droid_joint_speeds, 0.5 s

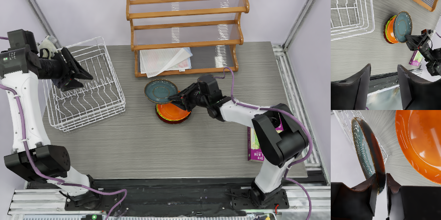R joints 29 101 56 12 -18 86, 371 1 118, 54 66 -52, -44 -30 -84, 11. L joints 16 91 111 -80 33 -20, 327 290 324, 54 -42 -73, 26 -74 62, 42. Camera -154 5 958, 49 3 -87, 0 -100 -4

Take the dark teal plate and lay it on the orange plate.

[-0.09, -0.02, -0.03, -0.11, 0.00, -0.14, 1.00, 0.00, -0.01, -0.02, 0.01, 0.00, -0.01, 0.54]
